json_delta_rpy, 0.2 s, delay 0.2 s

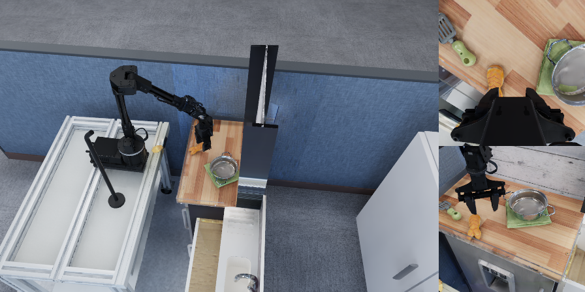R 247 62 70, -2 0 -100, 64 -77 -1, 37. Camera 404 -693 1028, -8 62 -78, 99 13 0

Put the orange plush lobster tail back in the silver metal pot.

{"arm": {"position": {"x": -4.5, "y": 3.4, "z": -7.6}, "rotation": {"roll": 0.3, "pitch": 0.1, "yaw": -0.5}, "grip": 0.78}}
